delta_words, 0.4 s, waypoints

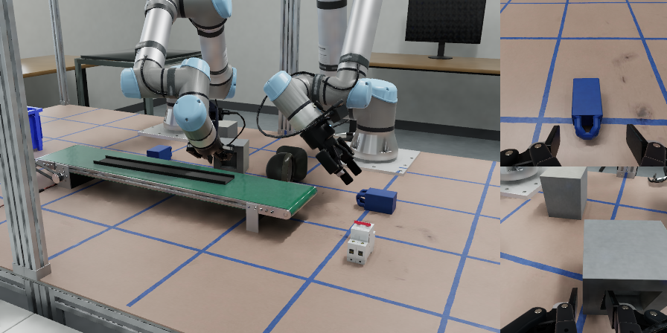R -98 460 1446, 16 64 75, 98 0 -21, 34. L 257 429 1207, 62 71 -32, -46 0 -89, 75. Camera 505, 0 32 95, 100 0 0

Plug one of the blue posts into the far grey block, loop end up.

R right 1 up 1 away 1 tipaway 0 close 34 L right 2 down 2 tipaway 0 close 1
